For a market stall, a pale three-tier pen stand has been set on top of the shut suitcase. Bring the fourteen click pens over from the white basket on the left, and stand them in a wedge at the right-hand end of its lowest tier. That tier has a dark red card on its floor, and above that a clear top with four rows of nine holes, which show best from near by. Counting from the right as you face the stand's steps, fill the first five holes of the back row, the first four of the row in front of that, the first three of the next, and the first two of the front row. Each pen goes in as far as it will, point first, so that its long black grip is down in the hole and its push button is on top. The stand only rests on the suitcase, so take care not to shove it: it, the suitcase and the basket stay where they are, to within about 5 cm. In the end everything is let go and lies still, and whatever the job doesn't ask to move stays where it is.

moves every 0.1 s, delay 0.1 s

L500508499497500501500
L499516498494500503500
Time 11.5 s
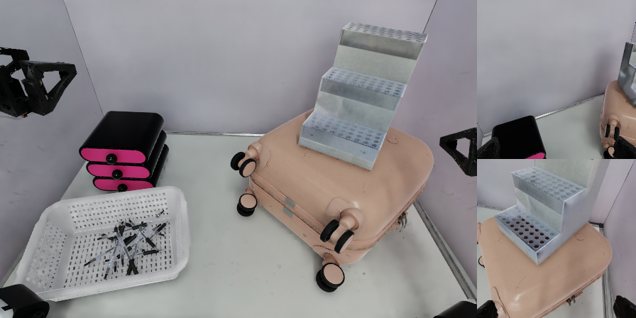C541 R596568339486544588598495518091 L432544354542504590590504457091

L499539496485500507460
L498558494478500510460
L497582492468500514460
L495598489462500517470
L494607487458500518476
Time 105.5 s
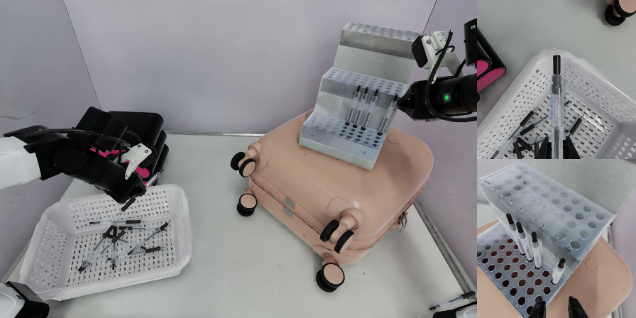C541 R586573374487559580598497518017 L451624363534583543575504434008

R412495469489487529524 L561442469507508485493
R407494468486487531516 L563450475506508482493
R404495469483488532500 L566451481507508479493
R404499471479489530500 L569452488506508477493
R402500471477489528500 L570455491505509477493
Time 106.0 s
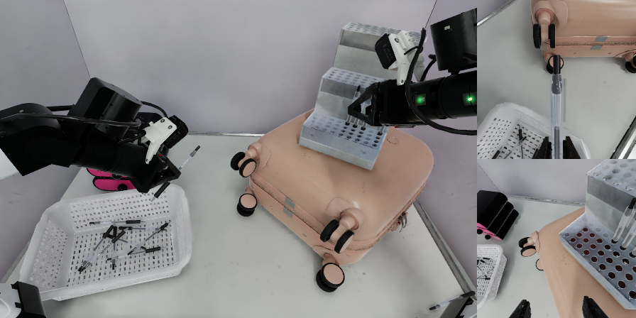C541 R552570359455558568589528535040 L479597351561565545561497421008

R407498472478490525500 L562461493503508479493
R413496472479491522500 L556464493502508481493
R425496476482493518500 L545470492500507485493
R433495480485495516500 L538474491499506488493
R442501488488496512500 L526484492498505492493
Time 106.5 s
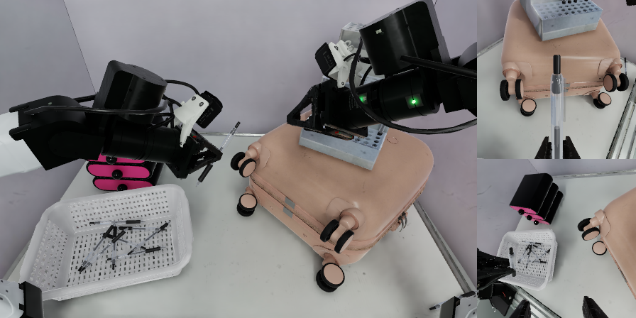C541 R527569350439560553579549536040 L496585350575551543554491417008

R448506495491497510500 L517492492497504494493
R455509503493498508500 L510498493497503497493
R461511507495498507500 L508500493497502498493
R465509508496498506500 L508501493497502498493
R468507508497498506500 L507502493497502498493
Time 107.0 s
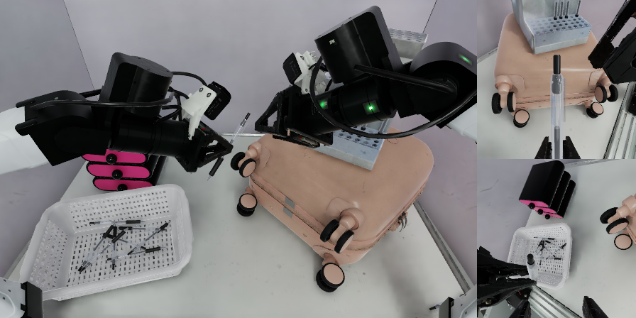C541 R514573349436560548577555533040 L500581349578547542553489416008

R471507506497498506500 L507503494497502499493
R474505504497498506500 L506503495497502499493
R478502502498498506500 L506503495498502499493
R481503501497497505500 L505502496
R482504500497497504500 L503500497
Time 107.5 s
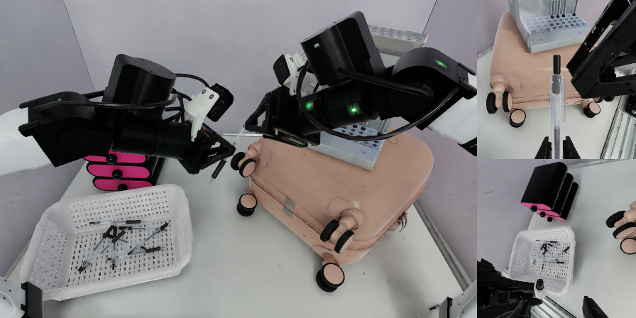C541 R511574352436559549576556533040 L502582348578547541552487415008

R483505499497497504500
R483505499497497504500
R483506499496497504500 L499502500
R484507499496497503500 L499502501
R487508498496497501500 L499502501
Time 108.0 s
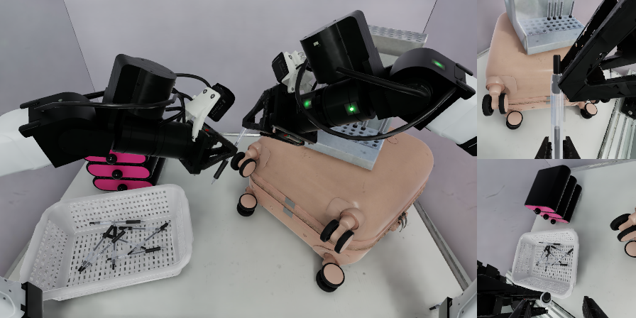C541 R509574352434557549575558533040 L502581348579546540551486415008

R492505497497498501500 L499502501
R497500497 L499502501
R501496497 L499502501
R502496498 L499502501
R503497498 L499502501
